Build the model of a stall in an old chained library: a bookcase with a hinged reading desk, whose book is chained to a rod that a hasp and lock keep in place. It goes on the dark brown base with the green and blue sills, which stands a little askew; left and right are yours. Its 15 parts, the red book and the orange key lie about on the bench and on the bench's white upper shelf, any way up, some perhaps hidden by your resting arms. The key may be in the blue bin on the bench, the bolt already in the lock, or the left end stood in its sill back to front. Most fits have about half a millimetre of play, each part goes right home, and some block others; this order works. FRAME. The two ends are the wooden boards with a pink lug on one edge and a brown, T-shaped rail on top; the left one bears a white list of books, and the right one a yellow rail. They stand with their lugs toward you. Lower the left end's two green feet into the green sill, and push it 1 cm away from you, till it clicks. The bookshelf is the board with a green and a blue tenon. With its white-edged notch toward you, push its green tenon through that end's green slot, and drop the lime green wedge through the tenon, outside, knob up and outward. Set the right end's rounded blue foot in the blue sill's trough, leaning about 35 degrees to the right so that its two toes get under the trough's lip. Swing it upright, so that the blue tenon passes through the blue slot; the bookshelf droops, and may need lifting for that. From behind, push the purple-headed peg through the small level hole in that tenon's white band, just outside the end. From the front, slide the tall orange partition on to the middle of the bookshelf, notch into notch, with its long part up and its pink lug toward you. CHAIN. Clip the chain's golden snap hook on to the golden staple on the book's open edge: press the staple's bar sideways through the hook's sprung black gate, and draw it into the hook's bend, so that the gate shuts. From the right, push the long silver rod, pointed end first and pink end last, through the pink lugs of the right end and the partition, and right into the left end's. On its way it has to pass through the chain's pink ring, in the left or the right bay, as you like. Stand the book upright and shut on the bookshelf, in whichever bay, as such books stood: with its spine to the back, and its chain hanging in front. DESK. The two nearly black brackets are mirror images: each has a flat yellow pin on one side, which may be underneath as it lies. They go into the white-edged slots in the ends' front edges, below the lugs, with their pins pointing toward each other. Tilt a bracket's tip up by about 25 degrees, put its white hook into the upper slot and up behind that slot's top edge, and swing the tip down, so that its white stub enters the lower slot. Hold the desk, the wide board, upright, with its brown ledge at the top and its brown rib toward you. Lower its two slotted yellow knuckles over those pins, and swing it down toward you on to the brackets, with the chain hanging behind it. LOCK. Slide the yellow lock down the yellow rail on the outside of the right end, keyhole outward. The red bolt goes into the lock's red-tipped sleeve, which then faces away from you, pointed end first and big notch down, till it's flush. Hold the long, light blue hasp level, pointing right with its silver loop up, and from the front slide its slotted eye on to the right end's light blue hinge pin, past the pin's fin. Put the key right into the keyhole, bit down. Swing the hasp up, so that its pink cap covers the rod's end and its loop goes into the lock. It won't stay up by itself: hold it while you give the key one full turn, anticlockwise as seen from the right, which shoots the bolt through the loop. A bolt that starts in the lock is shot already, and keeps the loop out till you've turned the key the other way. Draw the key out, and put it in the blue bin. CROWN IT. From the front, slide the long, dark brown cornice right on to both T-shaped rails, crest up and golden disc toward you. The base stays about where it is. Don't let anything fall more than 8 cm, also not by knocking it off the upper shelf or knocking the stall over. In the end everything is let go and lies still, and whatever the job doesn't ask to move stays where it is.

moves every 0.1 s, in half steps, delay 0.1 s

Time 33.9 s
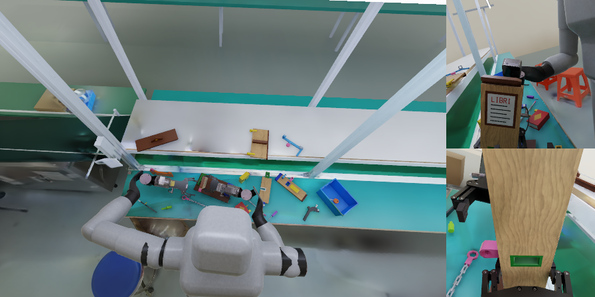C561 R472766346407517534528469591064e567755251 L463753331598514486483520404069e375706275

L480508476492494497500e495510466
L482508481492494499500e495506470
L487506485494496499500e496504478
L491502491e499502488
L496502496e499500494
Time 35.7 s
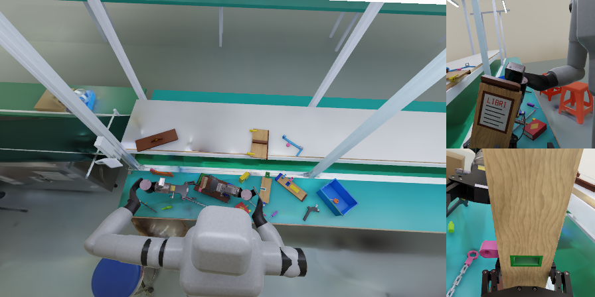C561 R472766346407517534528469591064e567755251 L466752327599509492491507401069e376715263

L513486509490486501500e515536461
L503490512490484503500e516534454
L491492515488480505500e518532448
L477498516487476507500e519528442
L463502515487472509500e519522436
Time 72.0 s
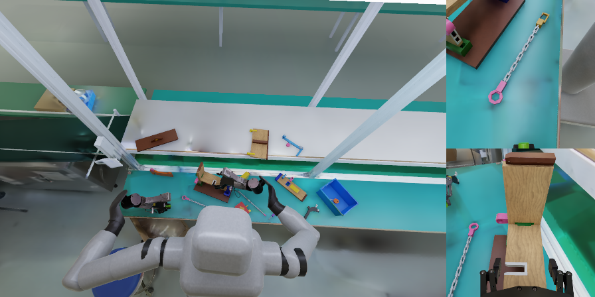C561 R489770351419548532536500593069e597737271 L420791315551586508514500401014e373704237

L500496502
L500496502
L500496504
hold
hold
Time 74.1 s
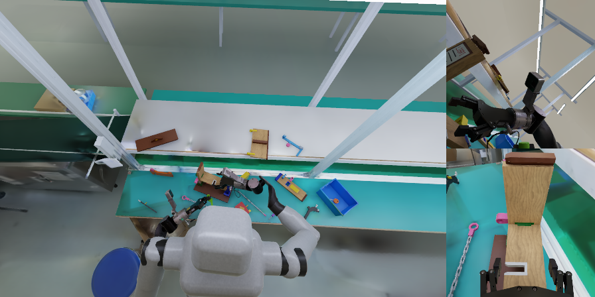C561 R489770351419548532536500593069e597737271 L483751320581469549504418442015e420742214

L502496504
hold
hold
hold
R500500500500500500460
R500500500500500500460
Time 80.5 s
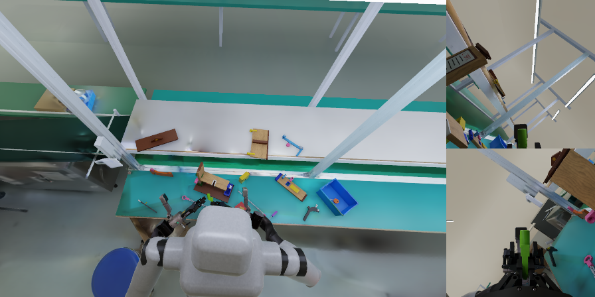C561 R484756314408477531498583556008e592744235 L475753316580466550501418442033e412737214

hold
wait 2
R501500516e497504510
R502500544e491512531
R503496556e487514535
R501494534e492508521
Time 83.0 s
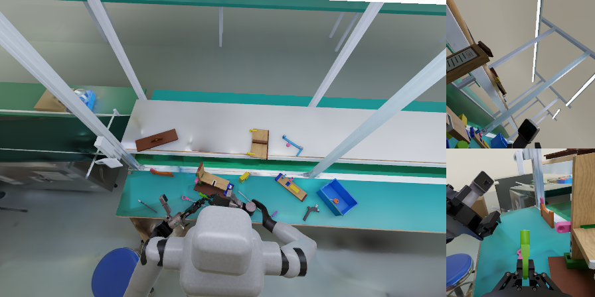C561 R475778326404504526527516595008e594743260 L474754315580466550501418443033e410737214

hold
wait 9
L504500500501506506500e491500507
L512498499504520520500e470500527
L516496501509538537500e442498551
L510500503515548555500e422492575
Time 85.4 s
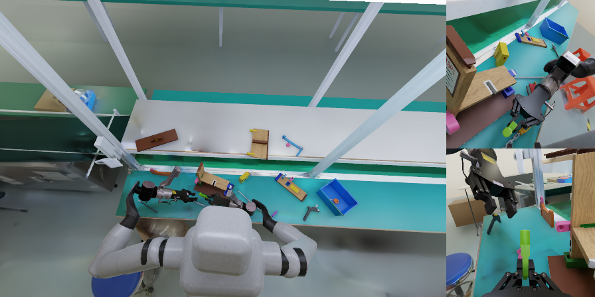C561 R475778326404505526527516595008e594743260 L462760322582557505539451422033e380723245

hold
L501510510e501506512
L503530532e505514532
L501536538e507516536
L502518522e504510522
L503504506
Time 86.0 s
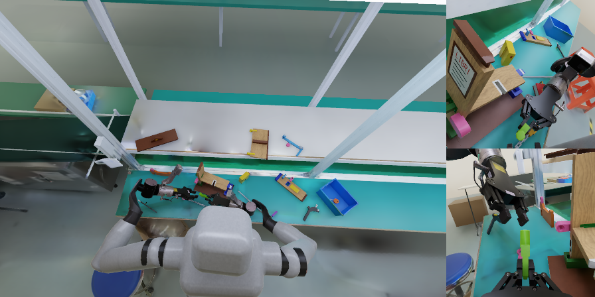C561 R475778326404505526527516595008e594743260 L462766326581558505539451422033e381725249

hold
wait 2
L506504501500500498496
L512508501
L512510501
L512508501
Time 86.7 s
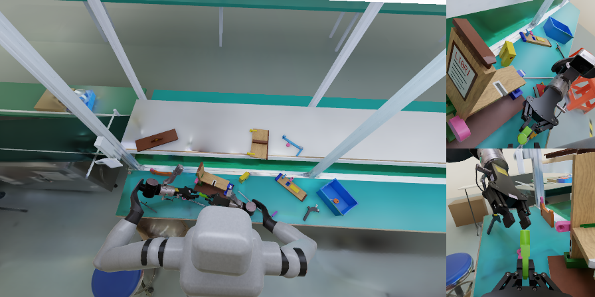C561 R475778326404505526527516595008e594743260 L464767327582557505539451422030e381726250

L510508503500500498500
L510506501
L508506501
L506504501
L506504501e497496506
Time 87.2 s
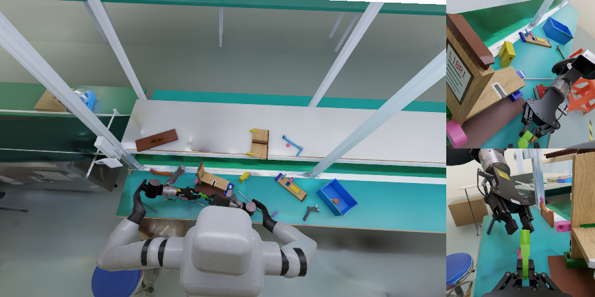C561 R475778326404505526527516595008e594743260 L466769327583556505538450422030e383728251

L506506501500500498500
L506506499
L506506499
L508504501
L508504501
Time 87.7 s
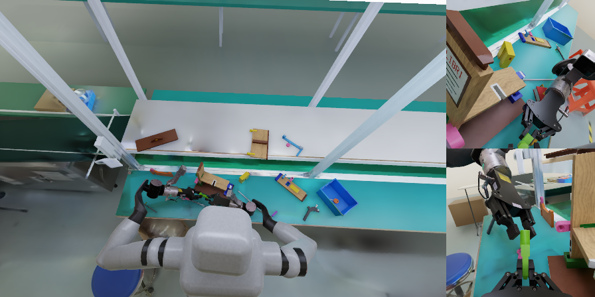C561 R475778326404505526527516595008e594743260 L468770327583556505538450422030e383728251

L506506501
L506506501498500498500
L506506501
L506504499
hold
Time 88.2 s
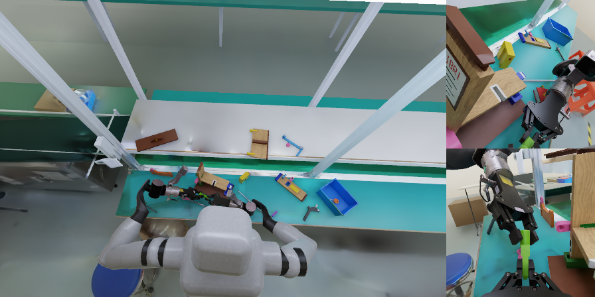C561 R475778326404505526527516595008e594743260 L470771327583555504537449423030e384729252

hold
hold
hold
L502500502500500500470
L504502502500500500470
L502502500500500500483
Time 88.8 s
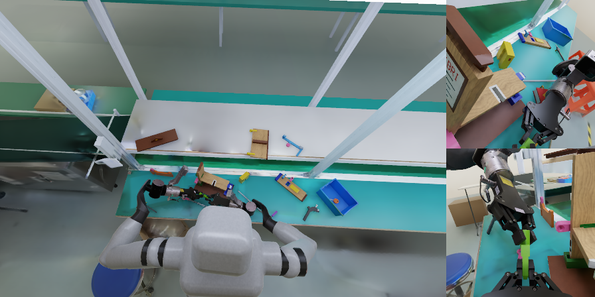C561 R475778326404505526527516595008e594743260 L470771327583555504537449422016e384730252

L502500498500500500486
L502500498500500500486
L502500498500500500486
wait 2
R500500500500500500520
R500500500500500500520
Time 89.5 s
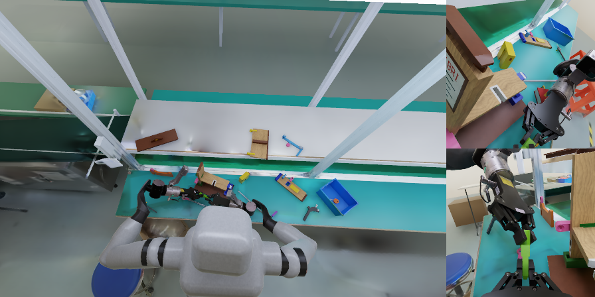C561 R475778326404505526527516595009e594743260 L470772328583555505538450422015e384730252

R500500500500500500515
hold
hold
hold
R524500494e515490493
R565498482e544472476
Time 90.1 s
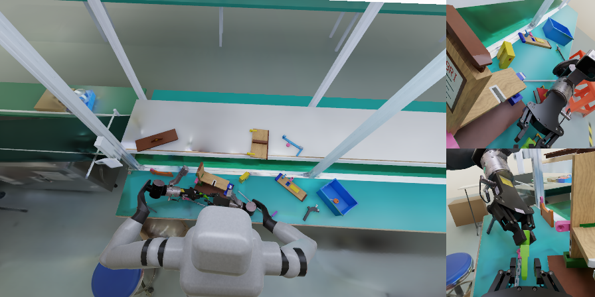C561 R476778326404505526527515595026e595743260 L470772327583555505538449422014e384730252

R576500479e550466472
R543504488e527480484
R512502495
hold
hold
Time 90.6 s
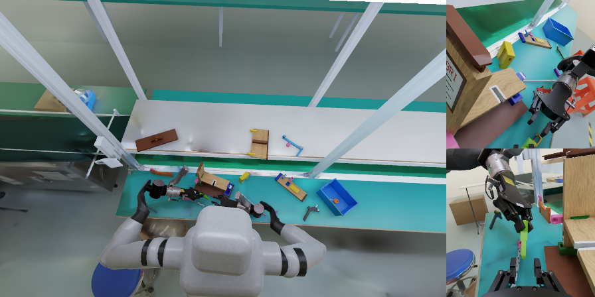C561 R486777323404505526527515595026e601738256 L470772327583555505538449422014e384729253

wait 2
L498498504502502500490e499498506
L499488510506506505490e492490521
L494478523511512513490e484478542
L489466531518518517490e477464556
L479458538522520522490e473452561
L466456543522518526490e473442559
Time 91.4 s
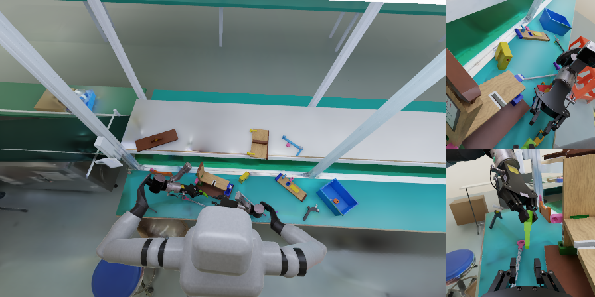C561 R486777323404505526527516595026e601738256 L469767331579562501533459415014e381724260

L458452544523516528490e472434553
L448452545523512530490e475430540
L445454541521508528490e478432528
L447458535516504523490e481440516
L456466526512502517490e487454507
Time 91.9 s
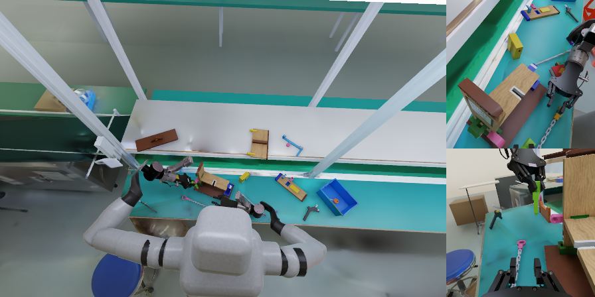C561 R486777323404505526527516595026e601738256 L458756340562578505530482406014e375709270

L471478519509500511490e492472503
L487488509505500506490e496488500
L494496505
L498498502
hold
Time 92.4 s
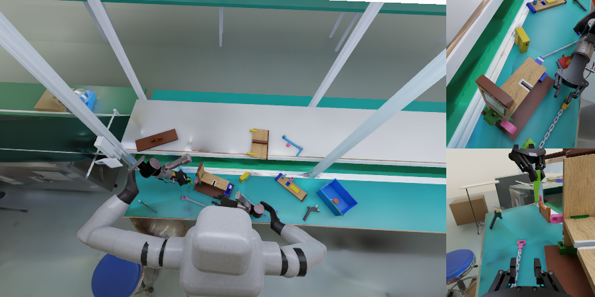C561 R486777323404505526527516595026e601738256 L453753343557582508530488405014e373703271

hold
L498498504
hold
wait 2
L500500504e500498502
L503496516502496502490e501496510
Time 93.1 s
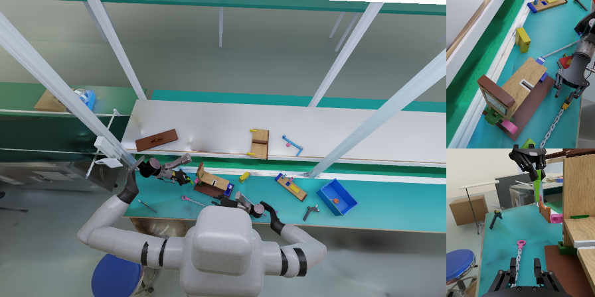C561 R486777323404505526527516595026e601738256 L453752343556582508530488405014e373703272

L509490531506494503490e504490522
L512484541509494507490e507484532
L508480547509494509490e507478538
L504476550511494511490e507474538
L498476548511494511490e507472534
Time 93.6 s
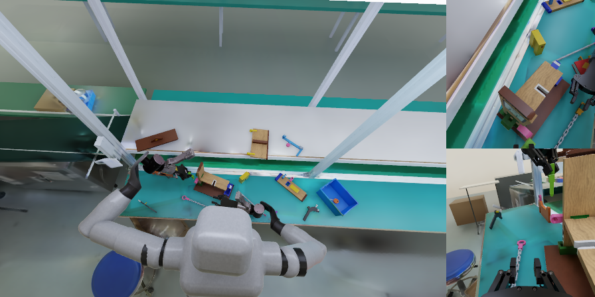C561 R486777323404505526527516595026e601738256 L454750352550585516537496407014e374700278

L497480538509496509490e506474526
L496486524507496507490e504482518
L499492510e503492508
L502498502
hold
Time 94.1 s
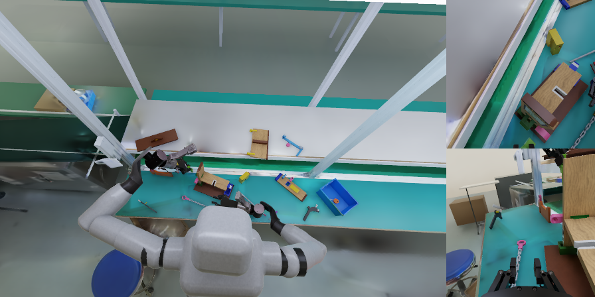C561 R486777323404505526527516595026e601738256 L453747359544587522540503408014e376696283

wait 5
L515526509e507508513
L540576521e521522534
L546590516e525526538
L524554502e514516521
L504516500
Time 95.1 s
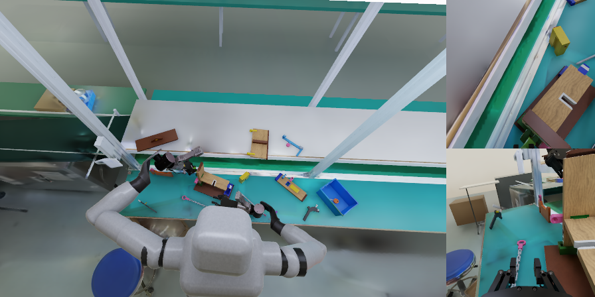C561 R486777323404505526527516595026e601738256 L460758362544587523540504408014e378699288

hold
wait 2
L502504500
L504506500
L504506498
L504506498
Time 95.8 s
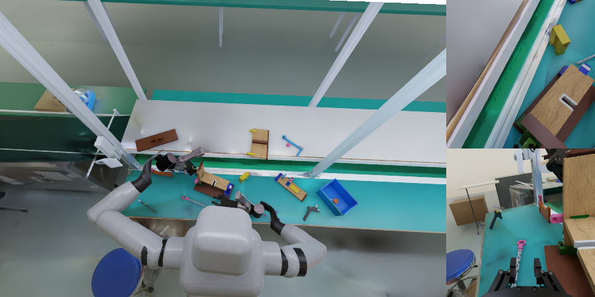C561 R486777323404505526527516595026e601738256 L460760362544587522540503408014e379700288

L506506497
L506506497
L504506498
L502506498
L502508498
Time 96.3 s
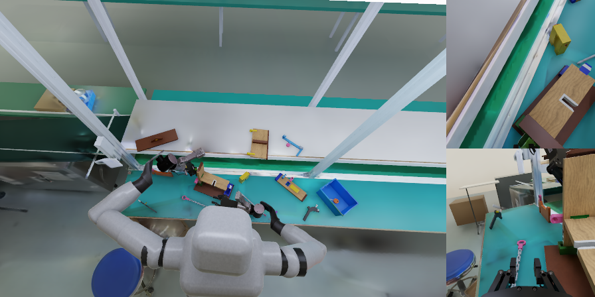C561 R486777323404505526527516595026e601738256 L461762362544587522540503408014e379700289

L502508498
L500508498e498492500
L500510500e498490500
L498508502
L498506500
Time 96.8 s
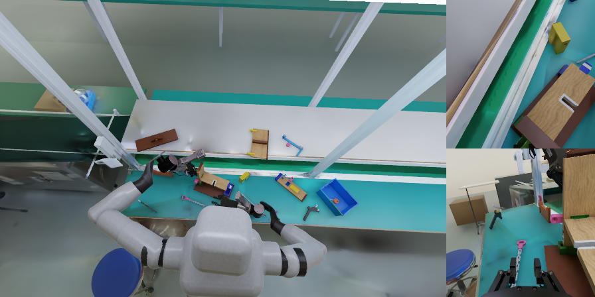C561 R486777323404505526527516595026e601738256 L461764362544587522540503408014e379700289

hold
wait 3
L498506500
L498510500
L498510500
L498508500
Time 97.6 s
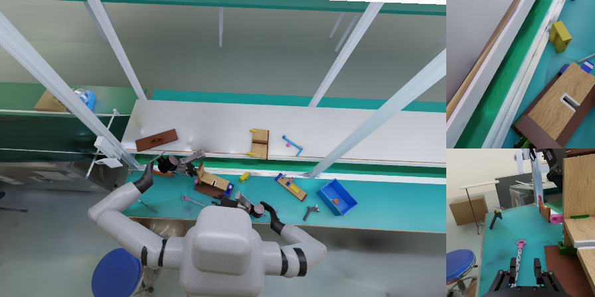C561 R486777323404505526527516595026e601738256 L461765362545587522540503408014e379700289

L500510500
L500510500
L498510498
L498510498
L498508500
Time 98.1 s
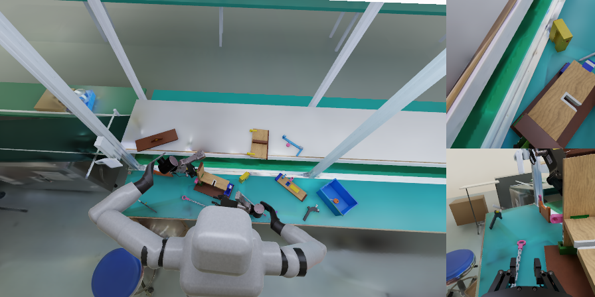C561 R486777323404505526527516595026e601738256 L461767362545587522540503408014e379700289

L498508500
L498510498
L498512498
L498514498
L498512498
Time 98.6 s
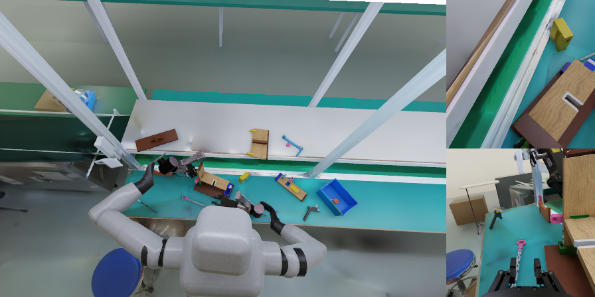C561 R486777323404505526527516595026e601738256 L461768362545586523540503408015e379701289

L498508498
L498508498
L498508498
L498508498
L498508498
L498508498
L498508498
L498508498
L498508498
L498506498
L498508498
L498508498
L498508498
L498504500498500500514
L500500500500500500509
L500500500500500500506
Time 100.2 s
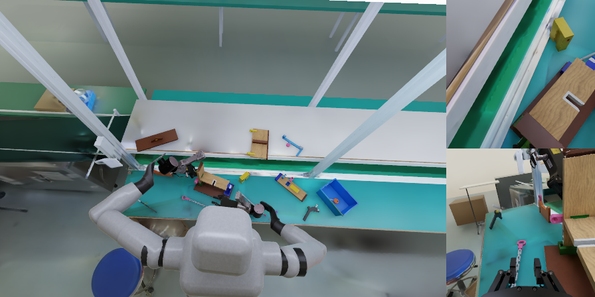C561 R486777323404505526527516595026e601738256 L461769362545586523540503408019e379701289

hold
hold
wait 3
L498488496
L491478493
L488472495
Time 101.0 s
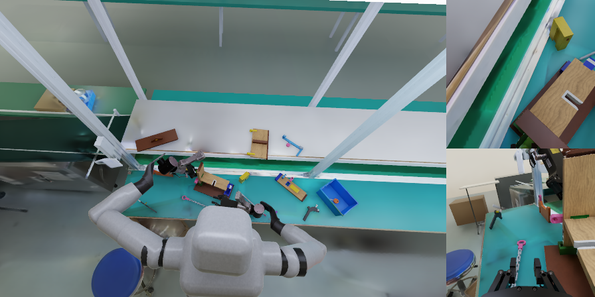C561 R486777323404505526527516595026e601738256 L461768361545586522540502408022e379700288

L486472497
L484472499
L484474499
L488484501
L494494503
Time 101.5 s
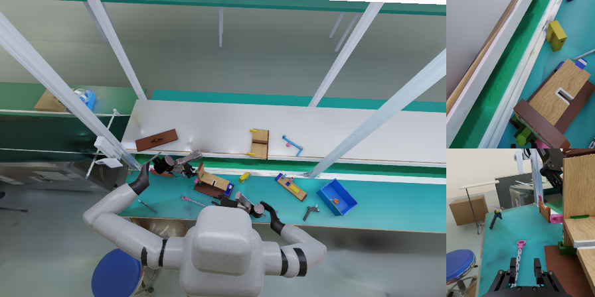C561 R486777323404505526527516595026e601738256 L458762359546586522539502408022e377698285

L498498502
L496498504
L496498504
L496498504
L496498504
L498500502
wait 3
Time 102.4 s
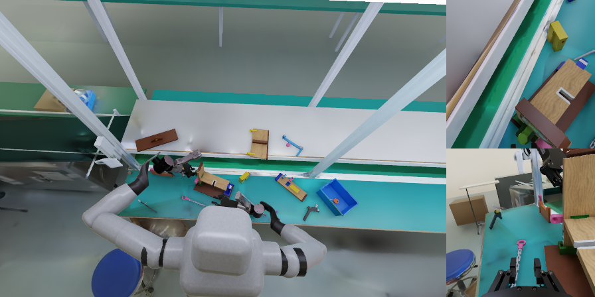C561 R486777323404505526527516595026e602737256 L458761360545586522540503408022e377697285

R532500493e517486490
R598500475e554450471
R647498463e577420459
R624498467e561428467
R557500483e527464484
R512500495
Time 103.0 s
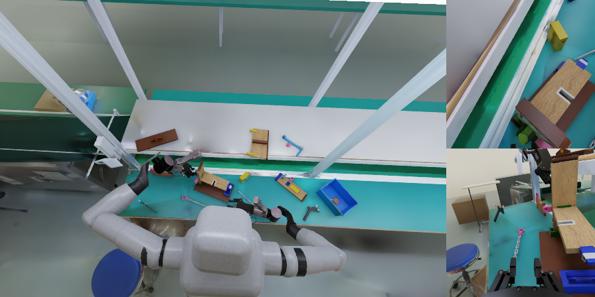C561 R510776317404505527527516595026e613726250 L458761360545586522540503408022e377697285

hold
hold
hold
R500500500500500500540
R502500500500500500540
R502500500500500500530
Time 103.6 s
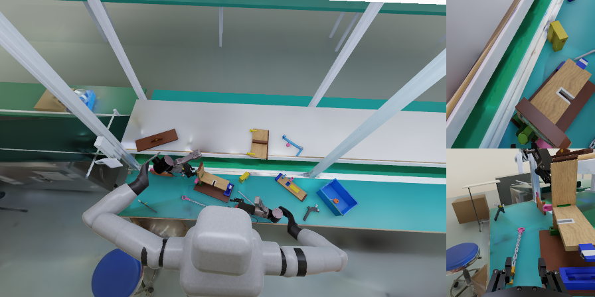C561 R510776316404505526527516595048e613725250 L458762360545586522540503408022e377697285

R500500500500500500512
hold
hold
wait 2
R513508507500502496500e502498500
R544528526501504490500e504494502
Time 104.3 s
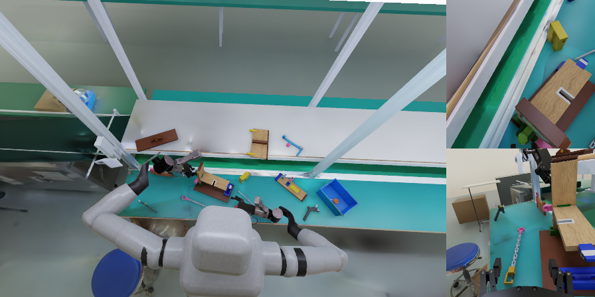C561 R511776317404505527527516595069e614725250 L458761360545586522540503408022e377697285

R591552552500506480500e506490505
R637566576500512472500e511484507
R679564593499518466500e513480507
R713554594499522464500e515476507
R735534590499526466500e515474509
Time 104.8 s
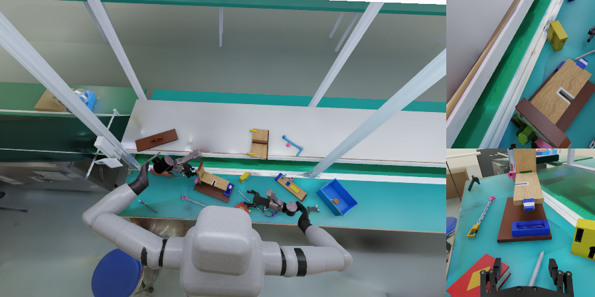C561 R542790332410526535538510592069e616721250 L458761360545586522540503408022e377697285

R741512575497528470500e513476509
R734490558496528474500e513476507
R712474542498528478500e511478507
R679466527499526484500e508480505
R634470512499520490500e506486503
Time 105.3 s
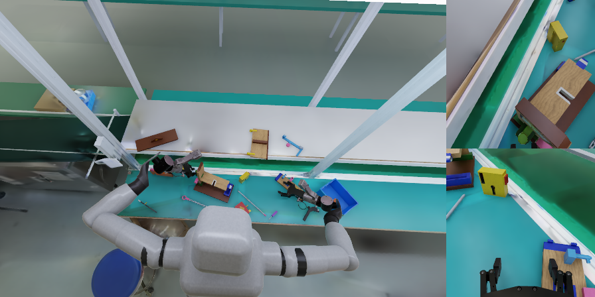C561 R599790346428546552559502580069e619716252 L458761360545586522540503408022e377697285

R581478507499512494500e504492504
R532490503e502496502
R508496503
hold
hold
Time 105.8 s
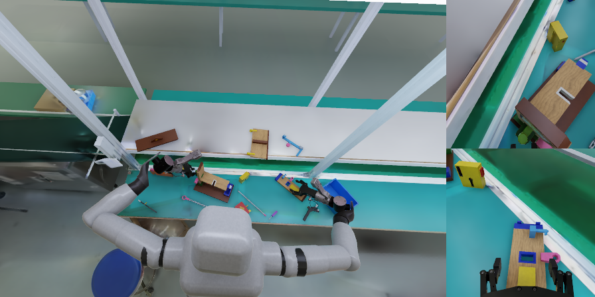C561 R613787347434549557565500576069e620714252 L458761360545586522540503408022e377697285

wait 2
R511514491500504500500e498504500
R534538475498510500500e496510498
R539548466494512499500e494514499
R520530478496506498500e496508498
R503508494
hold
